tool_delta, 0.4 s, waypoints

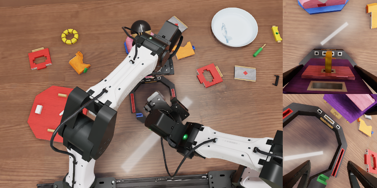R 71 789 237, -9 65 75, 73 -47 49, 59. L 23 746 346, -1 97 25, 99 -2 12, 80. Camera 850, -2 94 33, 100 2 0

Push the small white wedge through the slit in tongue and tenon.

R500500500500500500501 L501498506501500500460
